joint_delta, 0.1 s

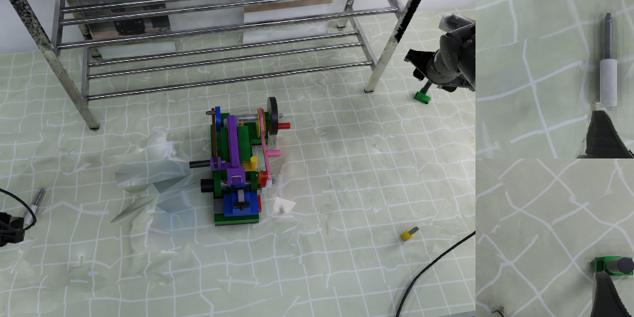R joints -7 129 -111 -22 51 47, 543 -421 83, 36 -34 -87, -67 -74 0, 32. L joints 35 102 -57 -45 37 84, 361 435 54, 47 -14 -87, -31 -95 -1, 30. Camera 92 59 676, 47 -7 -88, -14 -99 0

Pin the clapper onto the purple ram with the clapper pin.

R498503497500499501499 L495502501486495512501
